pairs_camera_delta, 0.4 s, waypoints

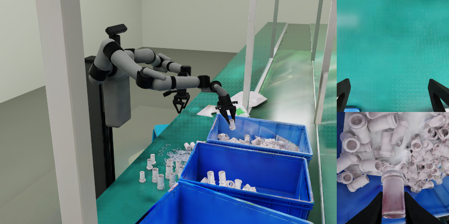R 309 47 1760, 30 95 6, 95 -30 9, 23. L 77 -17 2111, 1 94 33, 32 -32 89, 89. Camera 848, 0 -94 -34

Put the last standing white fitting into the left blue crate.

R: position x=+15 y=+42 z=+12 rotation rx=+2.2 ry=+5.9 rz=+0.8 grip=-10
